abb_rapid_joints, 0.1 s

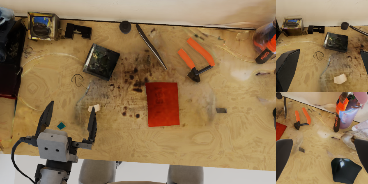R joints 17 -40 -72 -50 14 77 84, 161 -277 179, 74 32 -59, 36 -93 -5, 82. L joints 48 15 -7 -44 -7 0 -3, 165 143 93, 95 -14 -28, -14 -99 1, 82. Camera 158 -1 699, 7 1 -100, 0 -100 -1
T_ROB_R: MoveAbsJ [17.3,-39.8,-72.1,-49.8,14.5,76.6,84.4], vmax, fine, tool0;
T_ROB_R: g_MoveTo 81.8;
T_ROB_L: MoveAbsJ [47.9,14.5,-6.7,-44.4,-7.1,-0.3,-3.3], vmax, fine, tool0;
T_ROB_L: g_MoveTo 81.8;

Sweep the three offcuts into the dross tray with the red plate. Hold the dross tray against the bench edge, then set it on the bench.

T_ROB_R: MoveAbsJ [17.7,-40.4,-70.4,-48.5,14.7,73.5,85.2], vmax, fine, tool0;
T_ROB_L: MoveAbsJ [47.2,14.8,-6.6,-44.8,-7.4,1.1,-3.4], vmax, fine, tool0;
